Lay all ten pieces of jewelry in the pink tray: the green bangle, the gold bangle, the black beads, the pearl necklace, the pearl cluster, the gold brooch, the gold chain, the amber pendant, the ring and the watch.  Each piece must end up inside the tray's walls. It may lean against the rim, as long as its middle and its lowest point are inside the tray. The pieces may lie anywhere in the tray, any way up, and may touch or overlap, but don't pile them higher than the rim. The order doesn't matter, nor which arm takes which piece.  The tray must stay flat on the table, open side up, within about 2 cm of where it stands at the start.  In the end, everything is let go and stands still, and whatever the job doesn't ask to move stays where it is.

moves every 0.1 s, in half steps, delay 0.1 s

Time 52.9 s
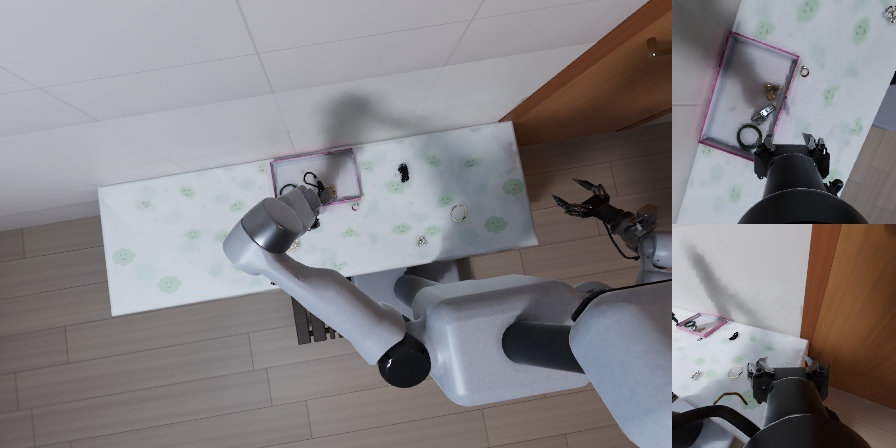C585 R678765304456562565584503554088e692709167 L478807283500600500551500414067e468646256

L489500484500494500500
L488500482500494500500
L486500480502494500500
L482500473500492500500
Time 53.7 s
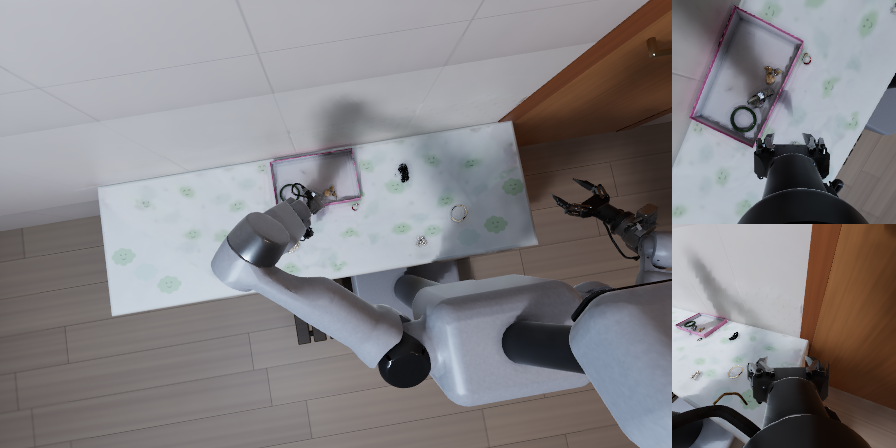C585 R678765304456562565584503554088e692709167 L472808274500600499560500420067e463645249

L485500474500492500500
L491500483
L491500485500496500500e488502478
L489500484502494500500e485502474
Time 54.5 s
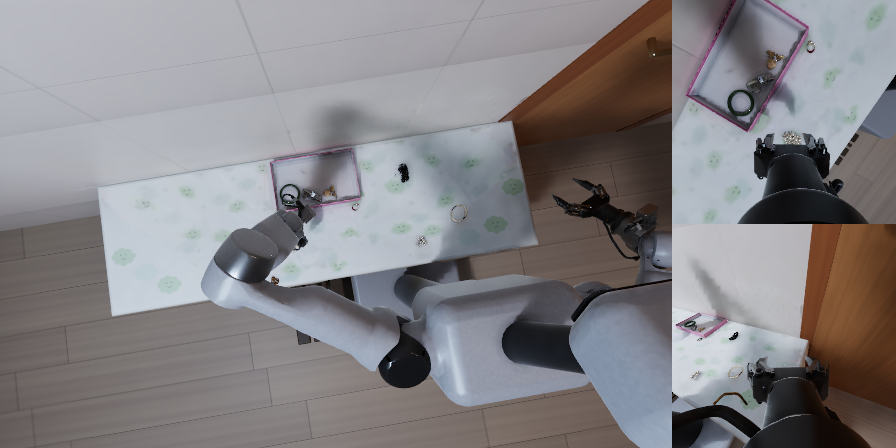C585 R678765304456562565584503554088e692709167 L466808267499600500567500425067e459646242

L494500489500494500500
L494500489
L494500491
L494500491502498500500
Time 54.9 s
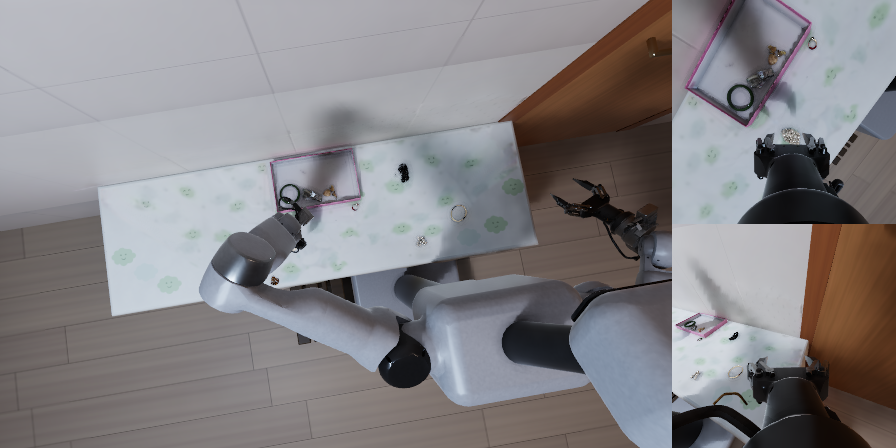C585 R678765304456562565584503554088e692709167 L465808265499600499569500427067e458646241

L495500493502496500500
L494500491
L497498493500496500500
L496498491
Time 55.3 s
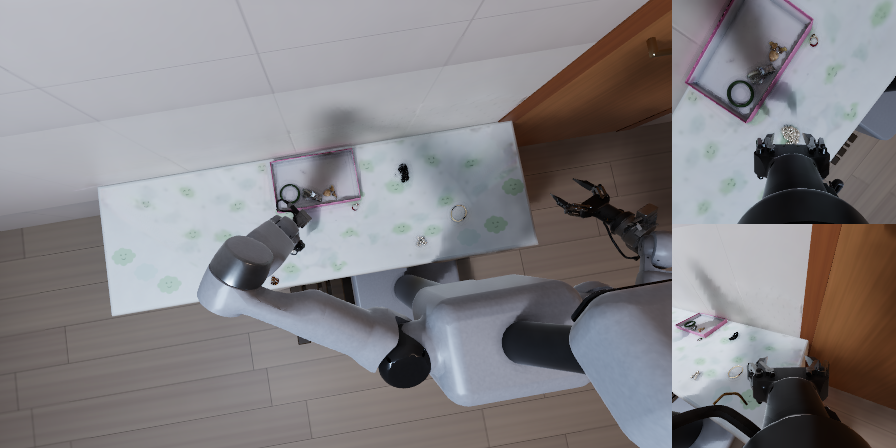C585 R678765304456562565584503554088e692709167 L464809263499600500570500429067e457646239

L496500491
L494500491500498500500
L495500493502496500500
L495500493
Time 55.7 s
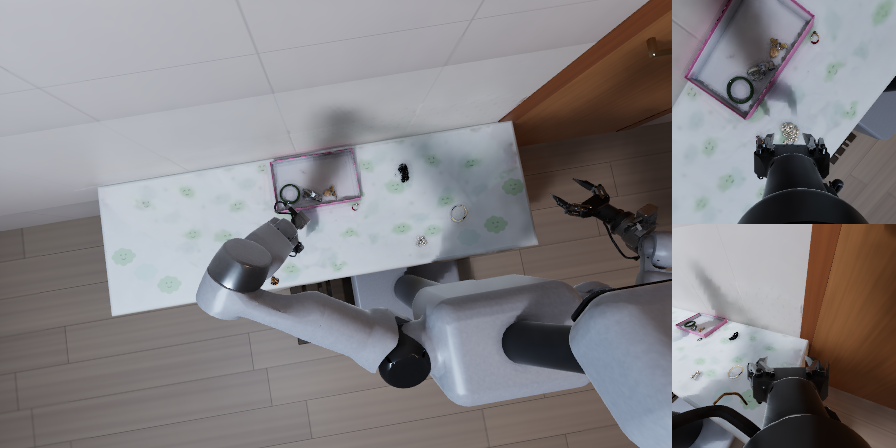C585 R678765304456562565584503554088e692709167 L462809262499600499572500430067e457646238

L497500493
hold
hold
hold
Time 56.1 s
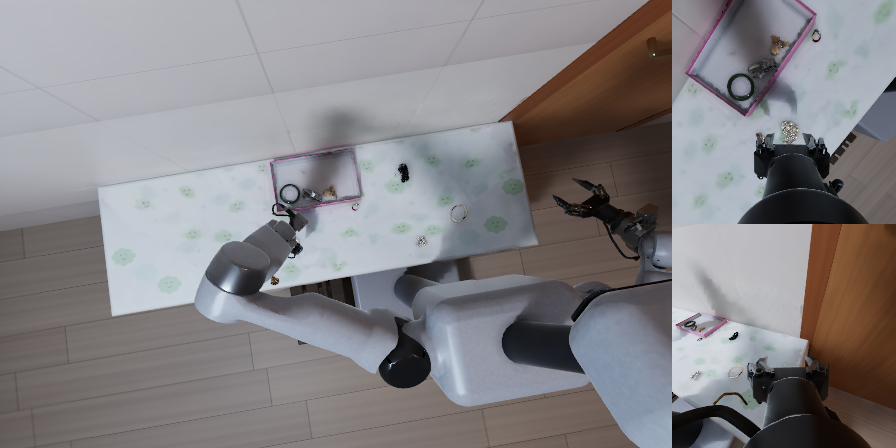C585 R678765304456562565584503554088e692709167 L462809261499600500572500431067e456646237

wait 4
L504512499500494500500
L506524499500488500500
L507528495498486500500
L502530498498492500500
L500530500
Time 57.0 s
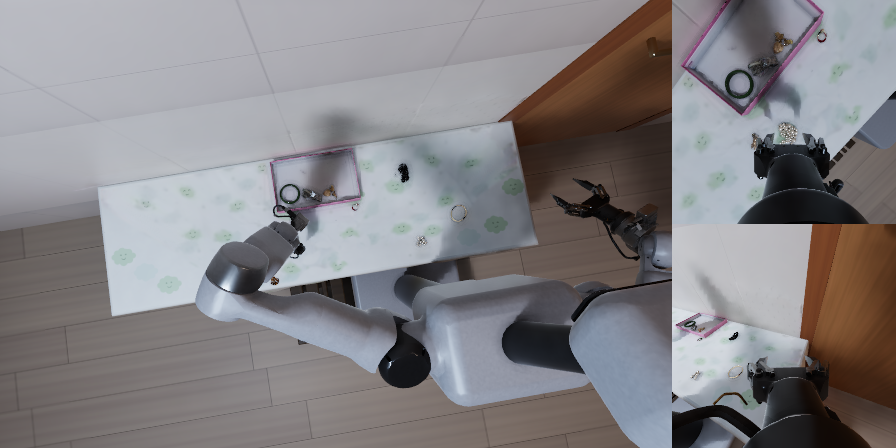C585 R678765304456562565584503554088e692709167 L463813260500600500577500436067e455650237

L496532501
L498522500
L496520501
L498524502
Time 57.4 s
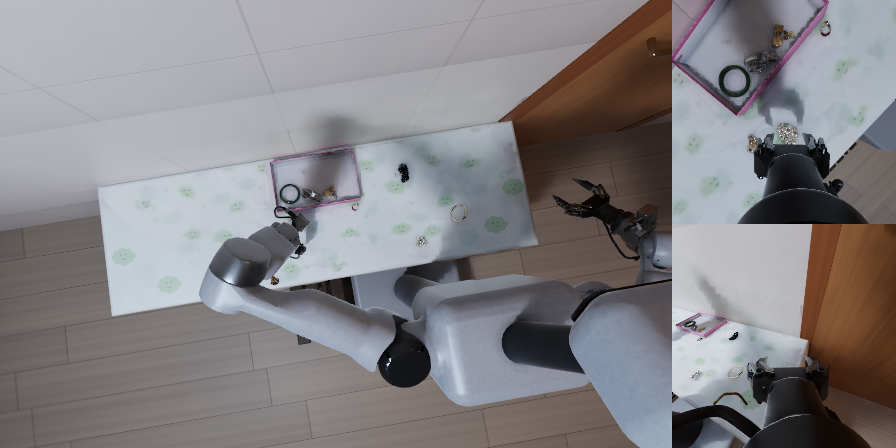C585 R678765304456562565584503554088e692709167 L463818260500600499577500437067e455654239

L498520502
L498514502
L496506503500500500495e497508494
L498504502500500500495e497506493
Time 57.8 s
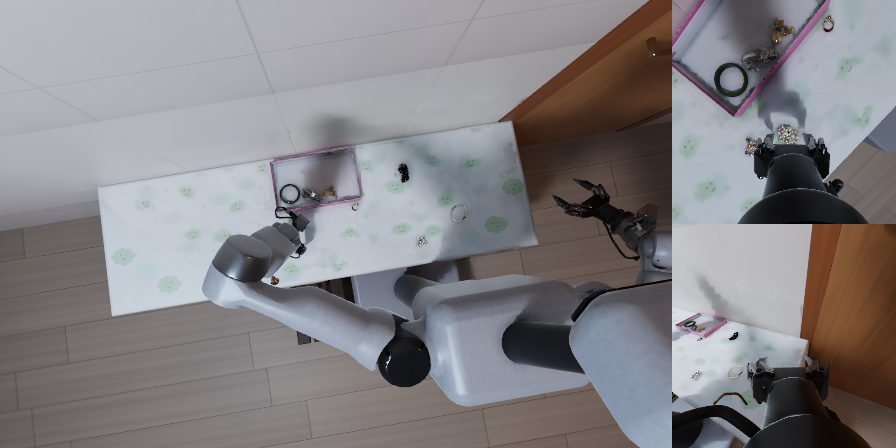C585 R678765304456562565584503554088e692709167 L463821260500600500577500436066e455657241

L498502500500500500492
L498500500500500500492
L498500500500500500492
L498500500500500500492
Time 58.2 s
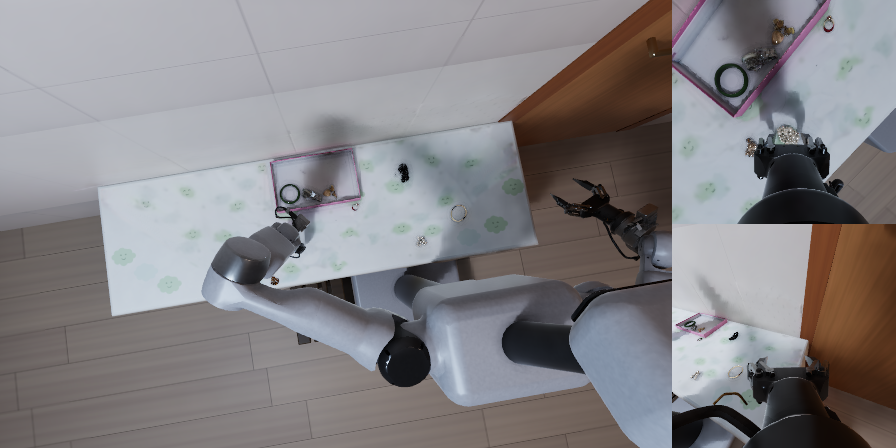C585 R678765304456562565584503554088e692709167 L463821260500600500577500436057e455658240

L498500500500500500492
L500500500500500500492
L500500500500500500492
L500500500500500500492
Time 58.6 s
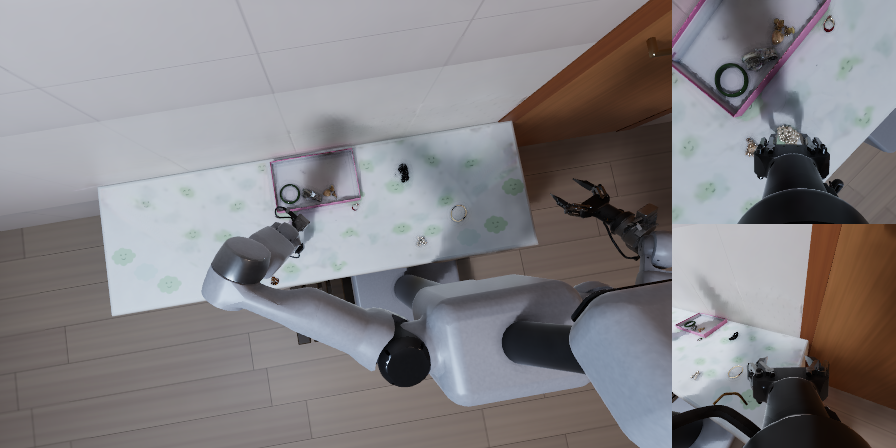C585 R678765304456562565584503554088e692709167 L463821260500600500577500436050e455658240

L500500500500500500492
L500500500500500500495
L500500500500500500506
L500492500
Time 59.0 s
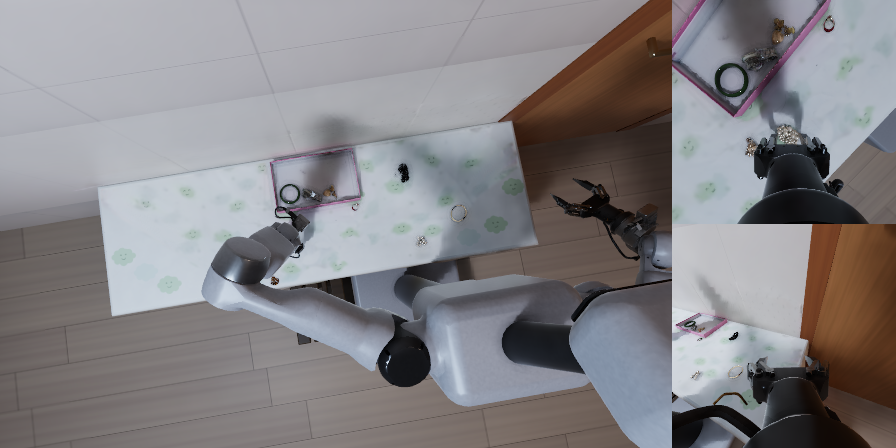C585 R678765304456562565584503554088e692709167 L463821260500600500577500436049e454657239

L500482500
L502474500
L504472497
L504470497
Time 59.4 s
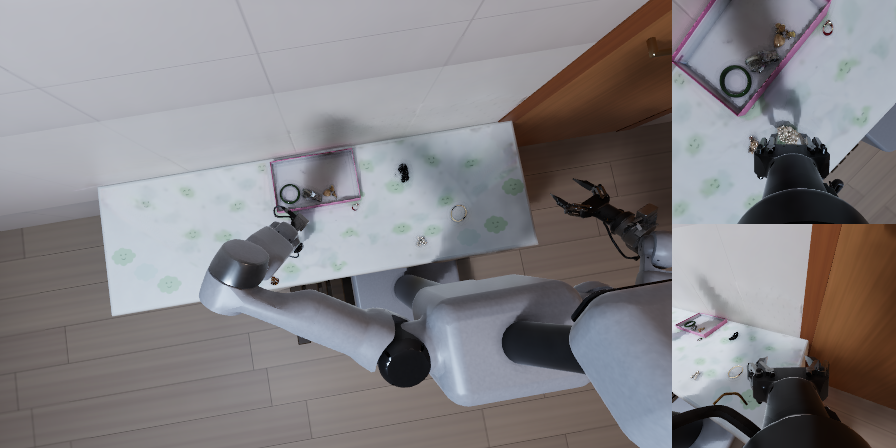C585 R678765304456562565584503554088e692709167 L463818261500600500577500436049e454655238

L504480497
L504480499
L504474497
L504470499
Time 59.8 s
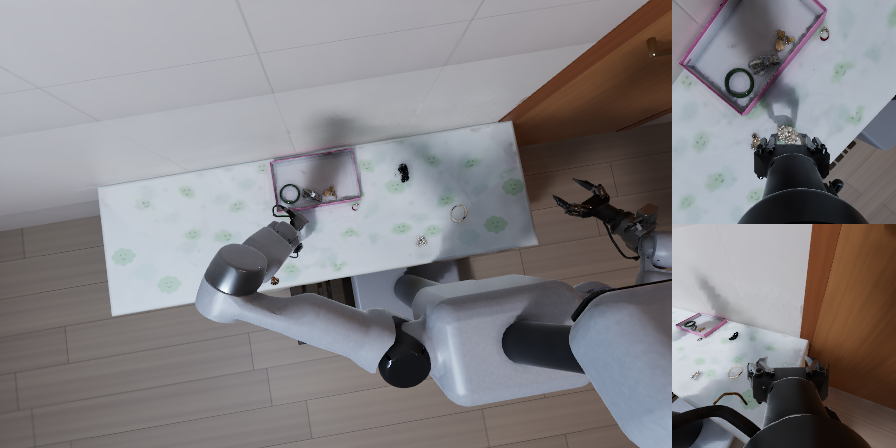C585 R678765304456562565584503554088e692709167 L463813260500600500577500436049e454651236

L504470497
L504482497
L504494497
L503498495
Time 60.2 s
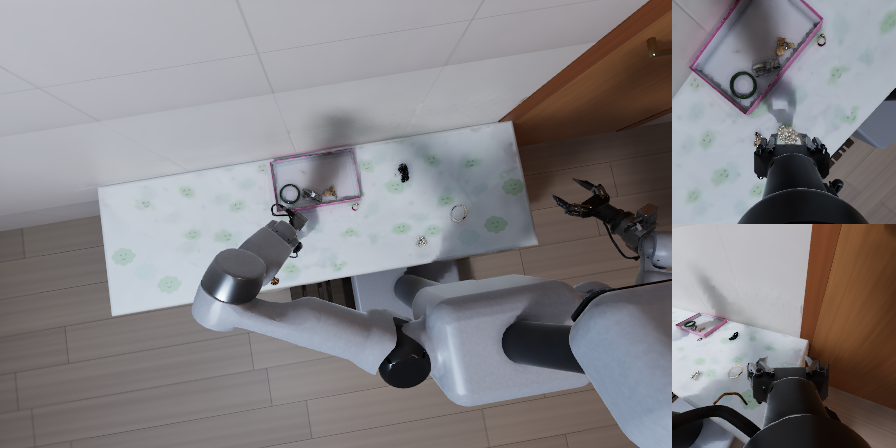C585 R678765304456562565584503554088e692709167 L463808261500600500577500436049e455647233

L504498497
L502500498
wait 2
L506496509500504500500
L510494520500508500500
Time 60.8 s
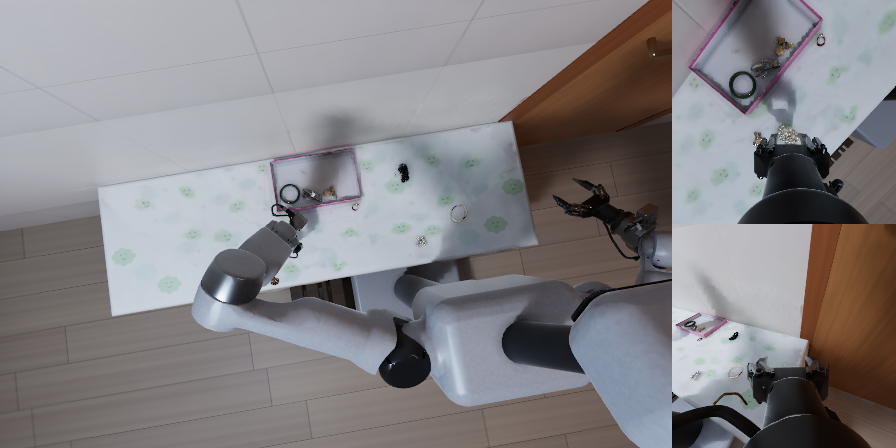C585 R678765304456562565584503554088e692709167 L463808260500600500577500436049e455646234

L512492528500510500500
L510492529500510500500
L505492527500510502500
L507494527500510502500
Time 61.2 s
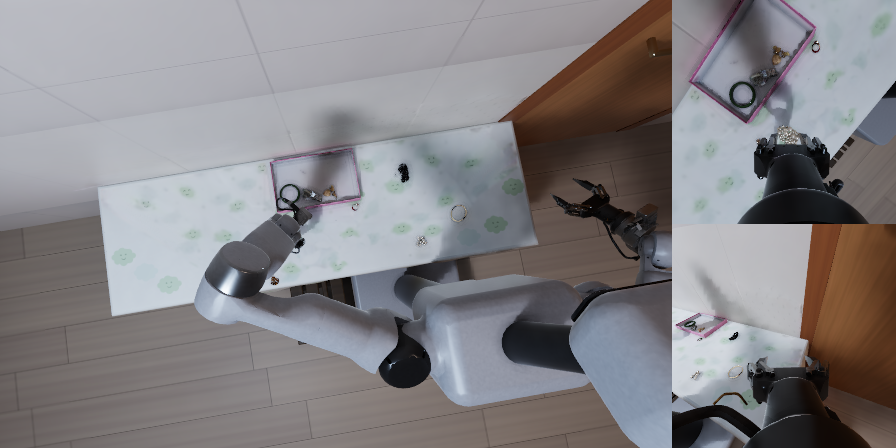C585 R678765304456562565584503554088e692709167 L466807265500600500573500431049e457645237

L509496527500510500500
L508496529500510500500
L508496531500512500500
L510496533500512500500
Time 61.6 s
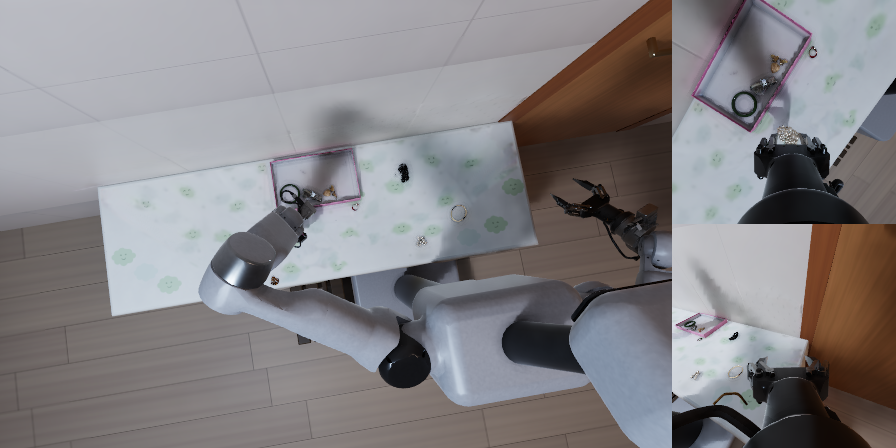C585 R678765304456562565584503554088e692709167 L468806270500600499567500426049e459645241

L508498533502510500500e507502513
L508498531502510500500e504504511
L507498523500508500500
L507498525500508502500
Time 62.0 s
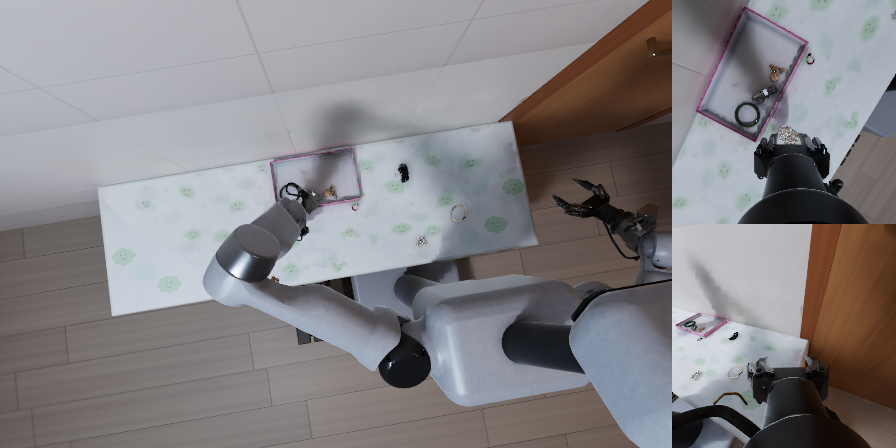C585 R678765304456562565584503554088e692709167 L470805275500600500562499421049e461645244

L507500527500510502500
L510500529500510500500
L508500531500510500500
L508500533502510500500
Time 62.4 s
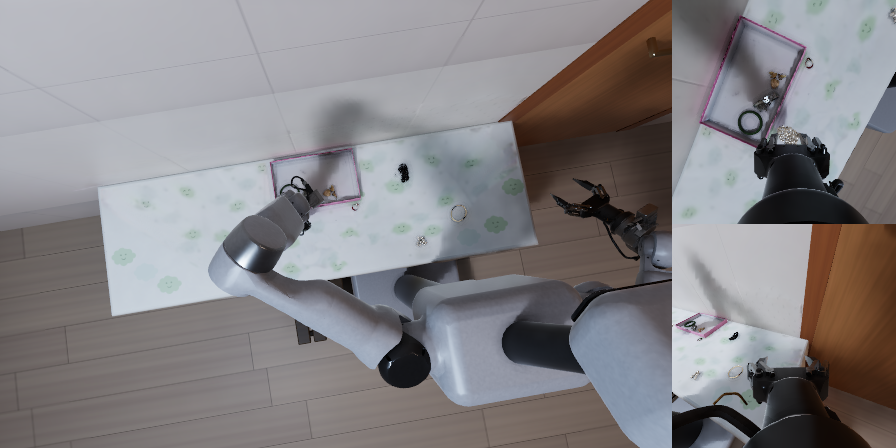C585 R678765304456562565584503554088e692709167 L472805280500600499556499417049e463645248

L510500533502510500500
L510500531500510500500
L507500525500510500500
L507500527502510500500
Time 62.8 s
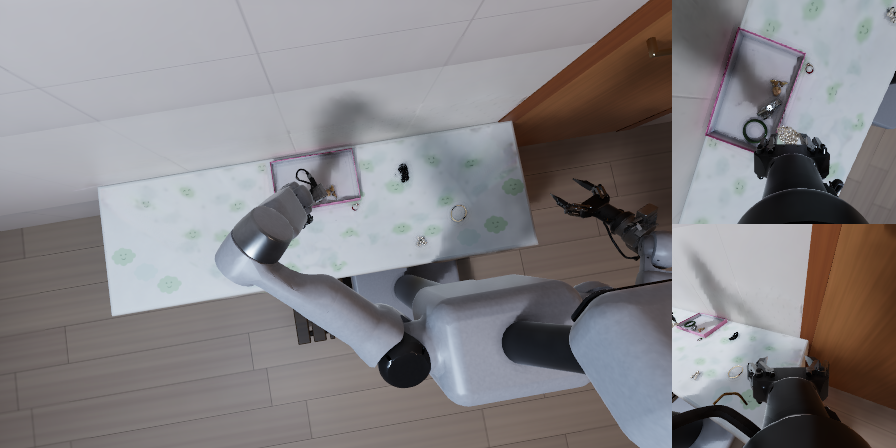C585 R678765304456562565584503554088e692709167 L474805286500600499550499414049e466645252

L509502527500510500500
L510500533500510500500
L510500533502510500500e507508513
L510500533502510502500e506508511
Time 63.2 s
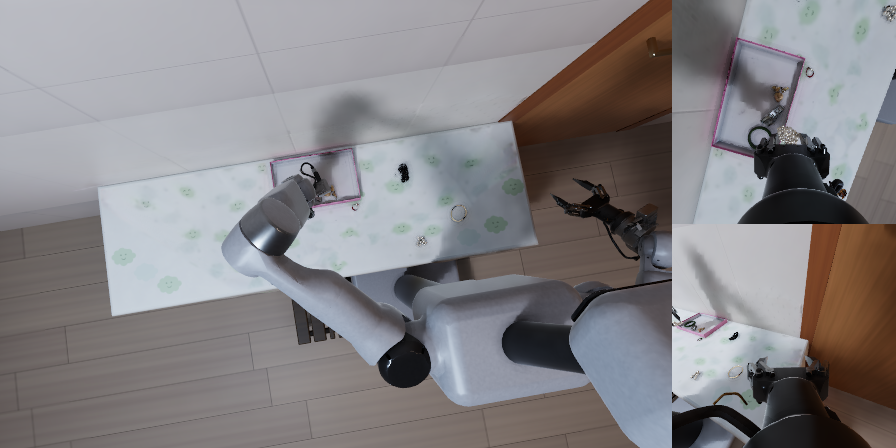C585 R678765304456562565584503554088e692709167 L476804291500600499544499410049e468646256

L512502530500510500500
L510502533500510500500
L507500527502508500500
L509500525502508500500
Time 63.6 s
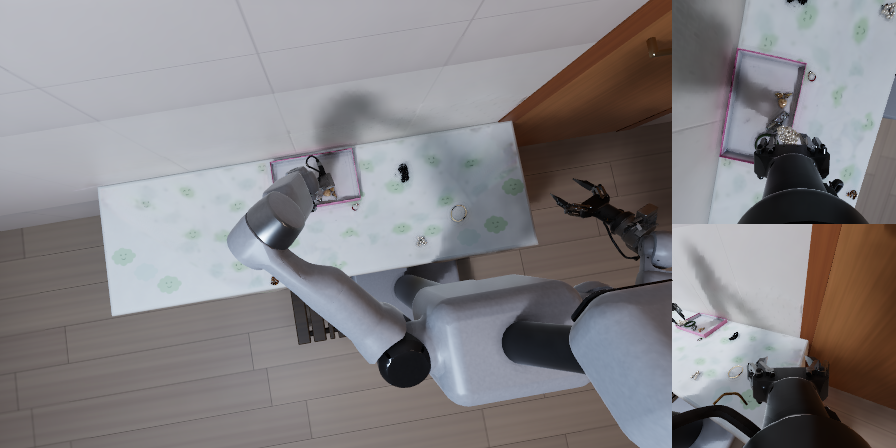C585 R678765304456562565584503554088e692709167 L478805296500600500538500407049e470647259

L509502527500510500500
L510500533500510500500
L510500533500510500500
L510500533500510500500
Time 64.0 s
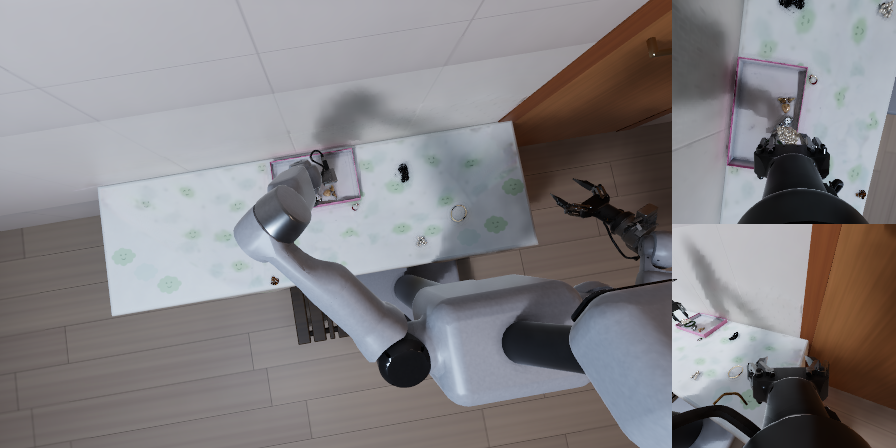C585 R678765304456562565584503554088e692709167 L480805301500600499532499405049e473647262

L512500532502512500500
L510500533502512500500
L509502523500508500500
L509506525500508502500
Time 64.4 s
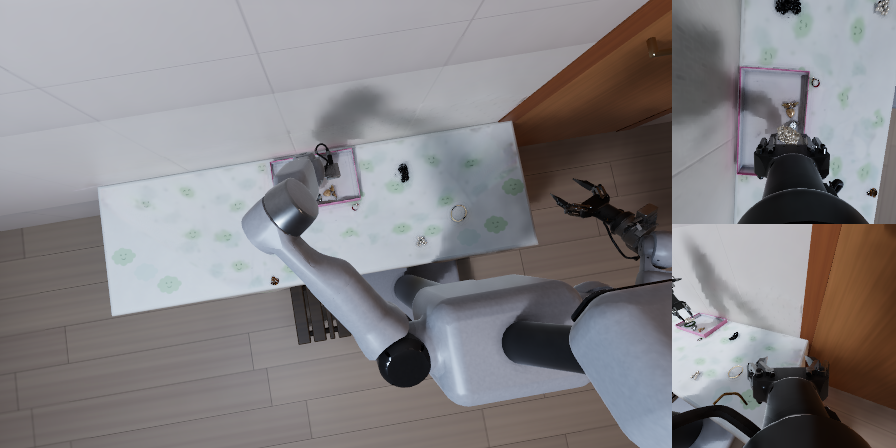C585 R678765304456562565584503554088e692709167 L482805306500600500524500403049e476648265

L509510527500510500500
L512510530502510500500e507518513
L508510531502510500500e506518511
L512510528500510500500
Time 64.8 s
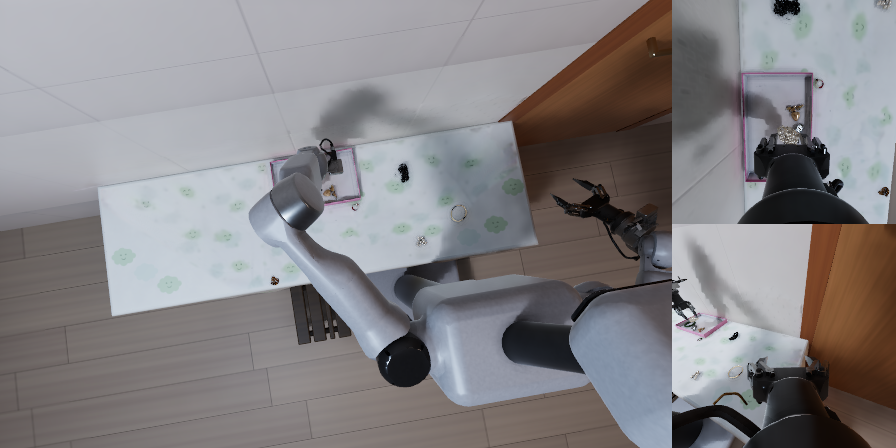C585 R678765304456562565584503554088e692709167 L484806311500600500518500402049e478651268

L510510531500510500500
L512510530500512500500
L506508519500508500500
L504514511
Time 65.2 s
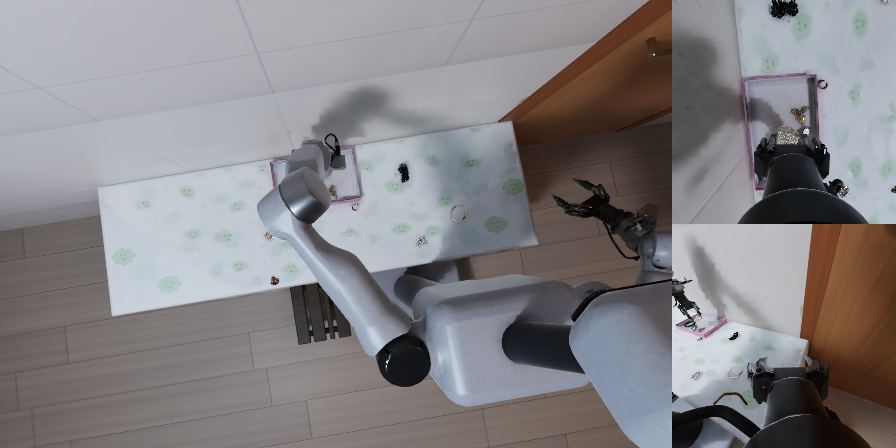C585 R678765304456562565584503554088e692709167 L486808316500600499510499401049e481654272

L501520506
L503522504502504500500
L503520506
L503518504
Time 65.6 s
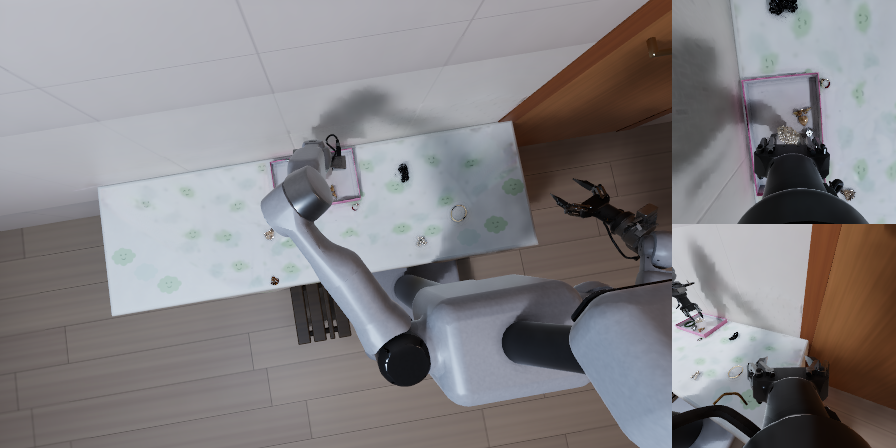C585 R678765304456562565584503554088e692709167 L486812316500600500508500400049e482656273

L501516506
L502514508500502500500
L502512508
L503512506
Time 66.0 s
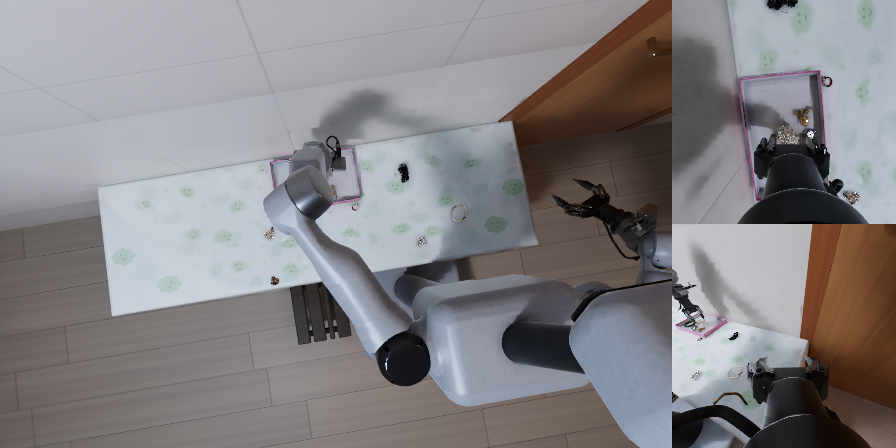C585 R678765304456562565584503554088e692709167 L486814317499600500508500400049e482659274

L503510504500502500500
L503510504
L503510506502502500500e496512499
L501512504
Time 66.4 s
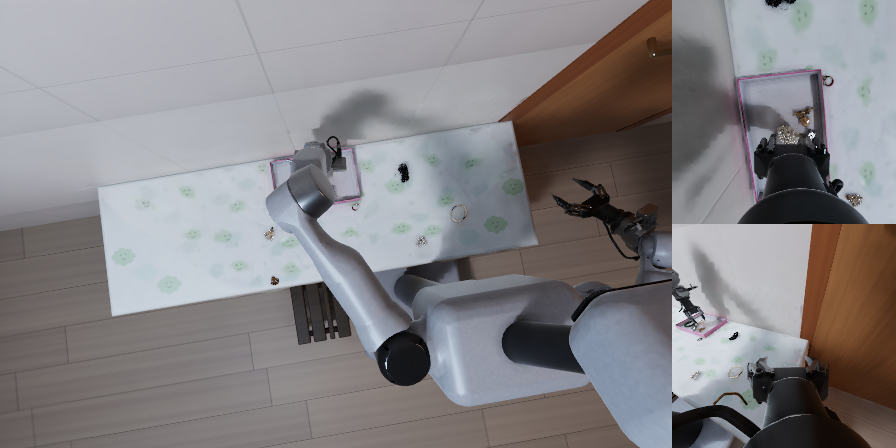C585 R678765304456562565584503554088e692709167 L486816317499600499506499400049e483661275

L501512504502502498500
L499510504
L499510506
L501510506
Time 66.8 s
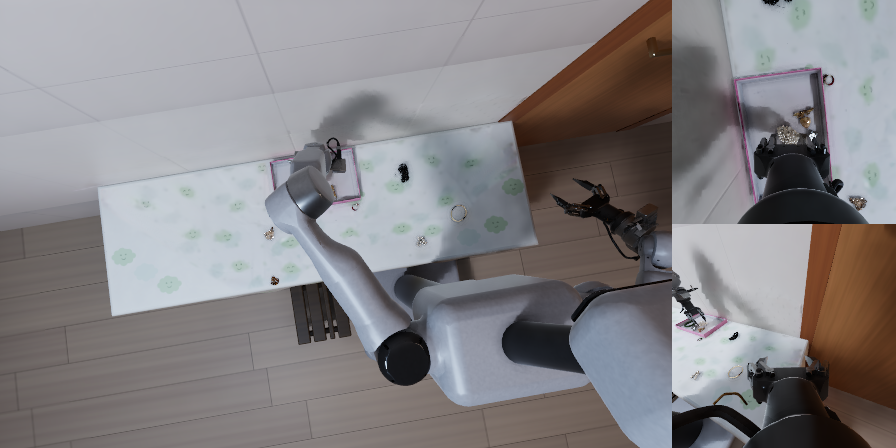C585 R678765304456562565584503554088e692709167 L486819317500600499505499400049e482663275

L501510506500502500514
L503508506500502500512
L503504504500500500508
hold
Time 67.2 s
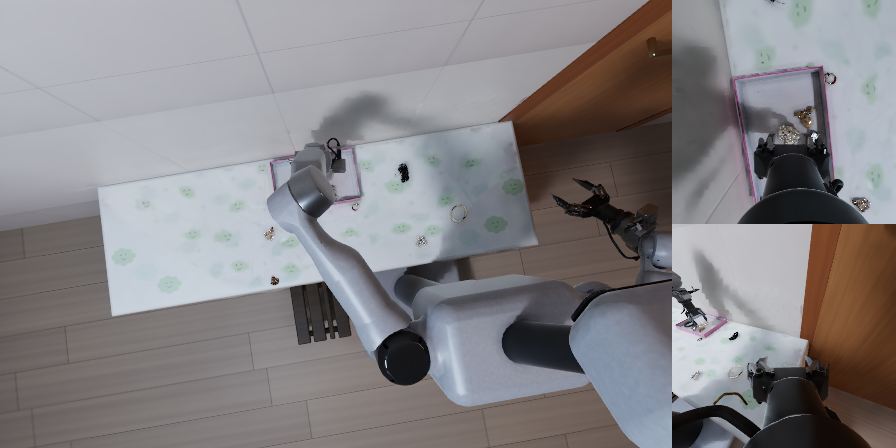C585 R678765304456562565584503554088e692709167 L486820317500600499504499400059e483664275

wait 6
L500488500
L500476500
L498468502
L496468499
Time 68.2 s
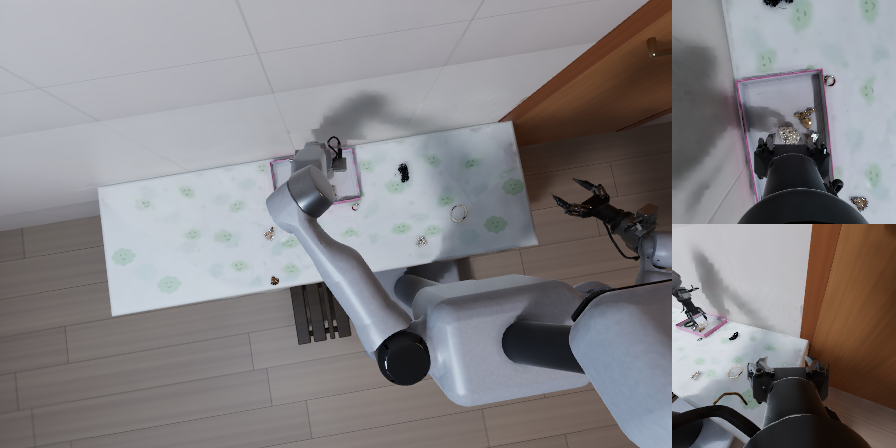C585 R678765304456562565584503554088e692709167 L487817318500600499505499400060e483662275

L498470498
L494474489500504500487
L490478482500506500487
L489480476500506500491
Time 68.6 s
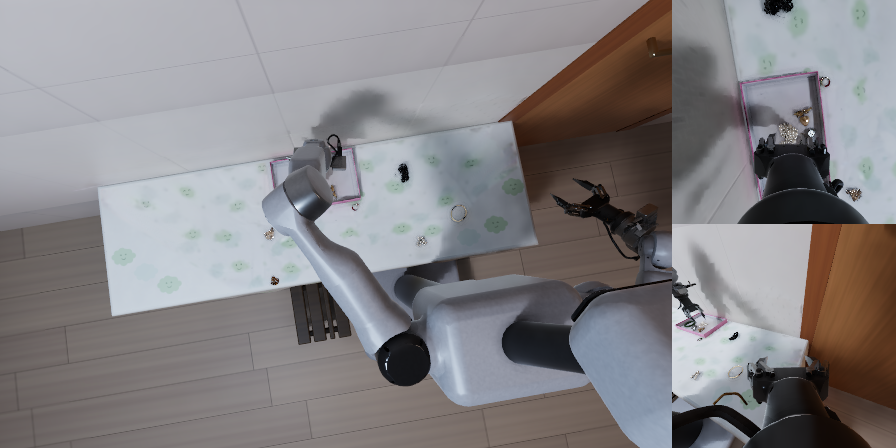C585 R678765304456562565584503554088e692709167 L486812317500600499503499400053e481657273

L491478477502508500500
L491478477502508500500
L491480477500506500500
L491480477500506500500
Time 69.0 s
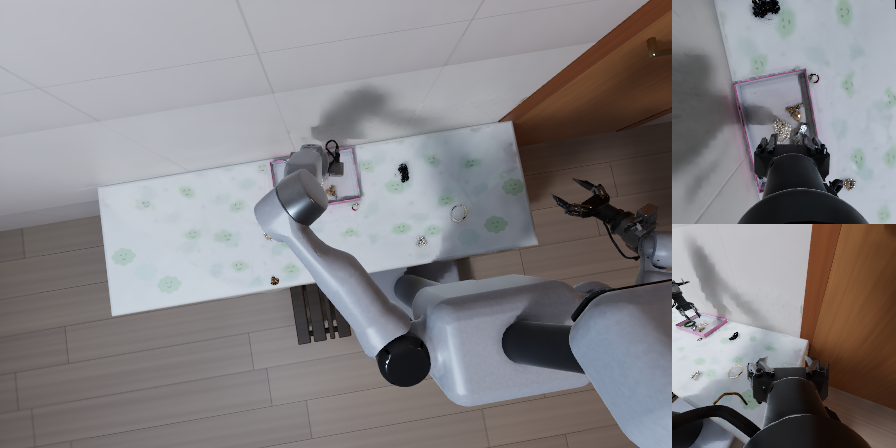C585 R678765304456562565584503554088e692709167 L484808313500600500498500400048e479652270

L491488475500508500500
L488496472500508500500
L488500470500506500500e480494481
L488498470500506498500e480494480
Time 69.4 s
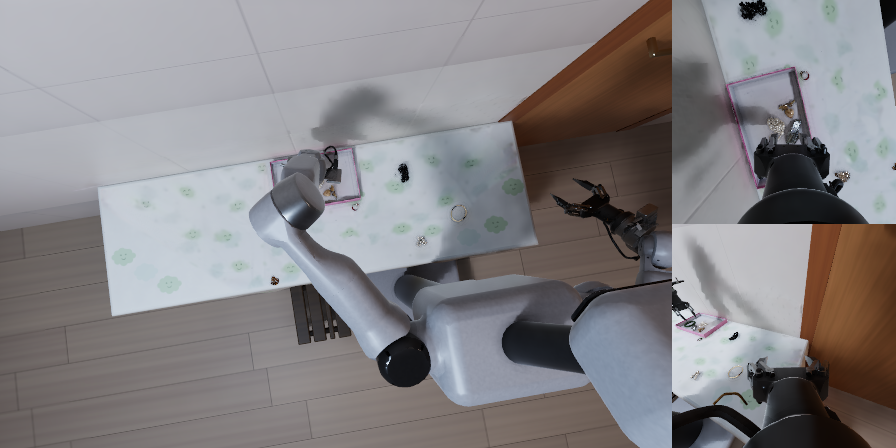C585 R678765304456562565584503554088e692709167 L482806308499600500493500400048e478649268

L491498473
L491498473500506500500
L488500470500508500500
L490500471500506500500
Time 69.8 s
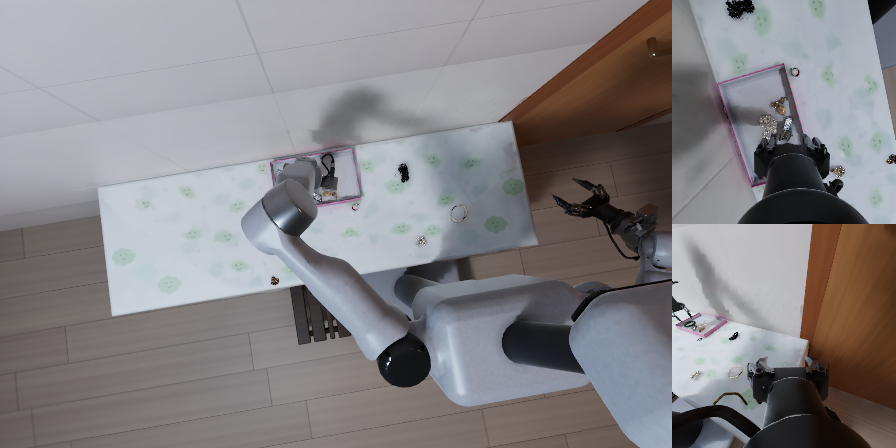C585 R678765304456562565584503554088e692709167 L479806302499600500489500401048e475648265

L488500472500504500500
L490498471500506498500
L490500469500506498500
L488500472500506500500
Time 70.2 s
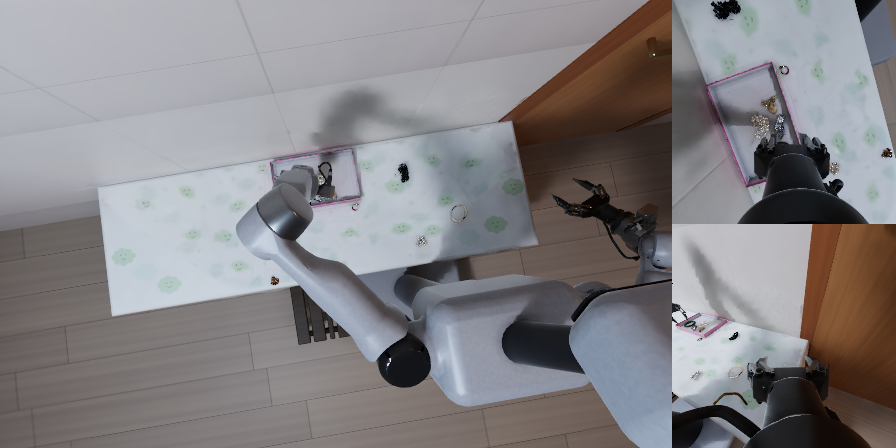C585 R678765304456562565584503554088e692709167 L477807297500600500485500401048e473647262

L490500471500506500500
L490498471500506500500e482496479
L490500469500506498500e481496477
L492500471500504498500
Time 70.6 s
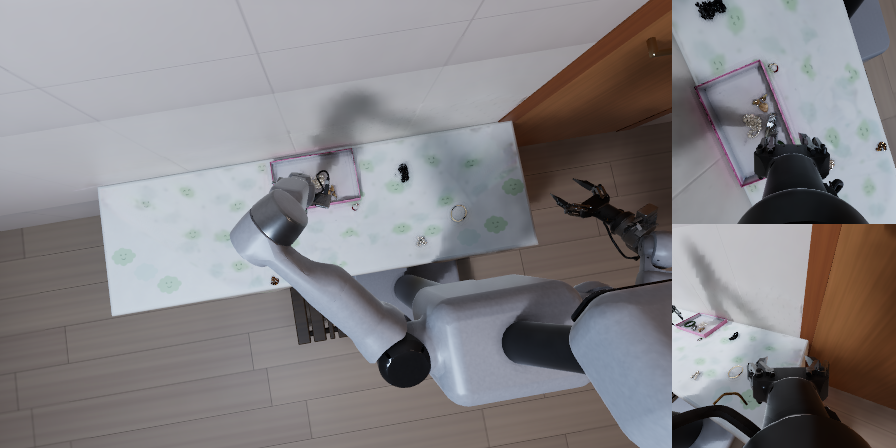C585 R678765304456562565584503554088e692709167 L474807292499600500480499402048e471646260

L491500473502506500500
L490500471502506500500
L490500469500506498500
L492498471500506498500
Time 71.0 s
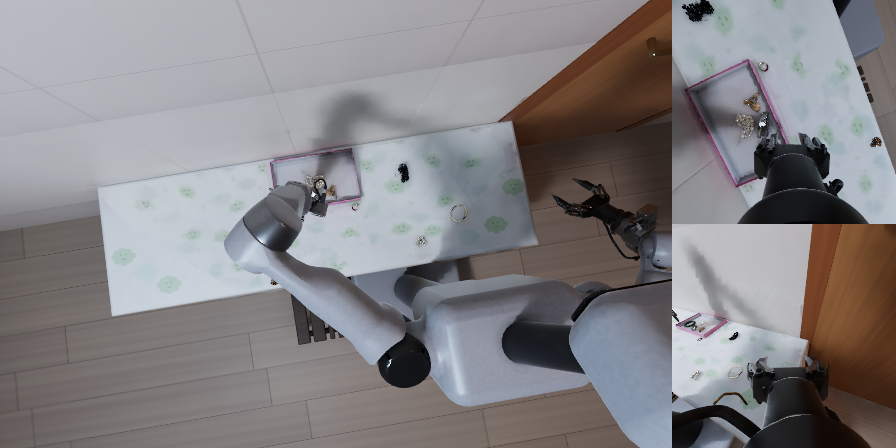C585 R678765304456562565584503554088e692709167 L472807286499600500476500403048e469645257

L490498471500506500500
L492500469500506500500
L492500469500506498500
L492500471
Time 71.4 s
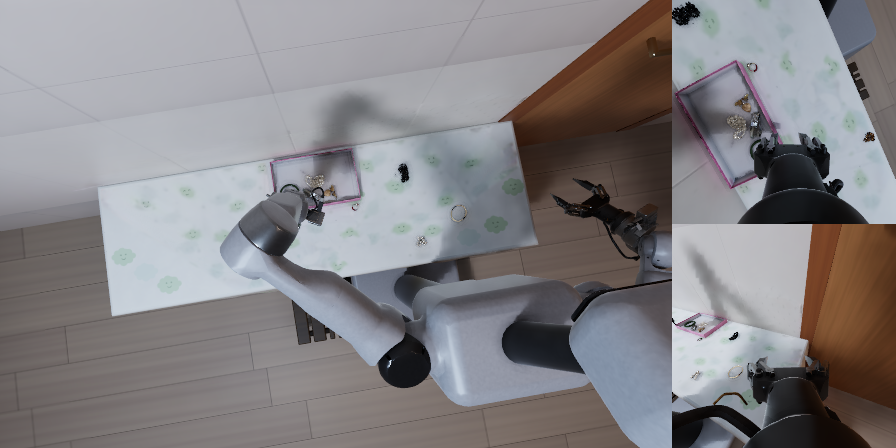C585 R678765304456562565584503554088e692709167 L470807281499600500472500404048e467644255

L491500473500504500500
L490500471500506500500
L490500469500506498500e486498478
L490500469500506498500e485498476
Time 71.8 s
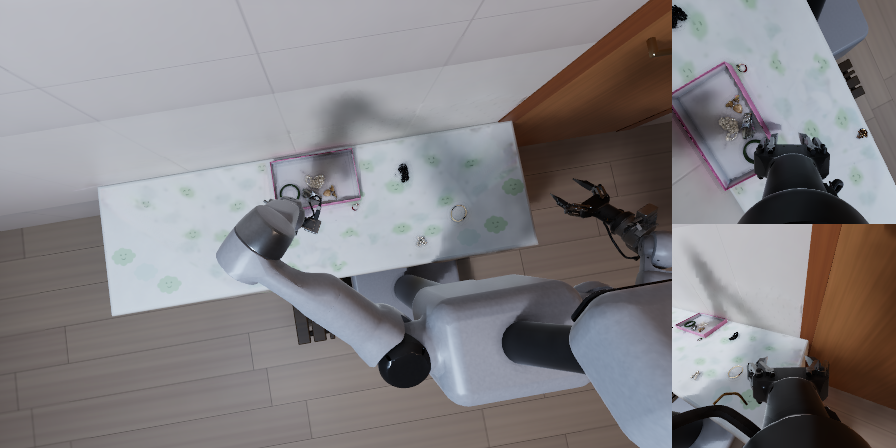C585 R678765304456562565584503554088e692709167 L467807276499600500468500405048e466644252

L492500471500506500500
L494500471500506500500
L492500471500506498500
L490500471
